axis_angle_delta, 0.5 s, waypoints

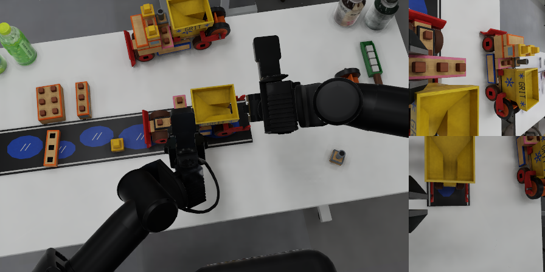R 471 -125 216, 34 -1 -94, -4 -100 0, 13. L 484 46 121, 77 -1 -64, -2 -100 -1, 31. Camera 140 51 1113, 30 -5 -95, -16 -99 0

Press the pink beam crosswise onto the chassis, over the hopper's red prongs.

right position: 0.0 0.0 0.0; gripper: 1.4
left position: 0.2 -0.8 -1.8; rotation: -0.31 0.87 -0.39 0.2; gripper: 0.0
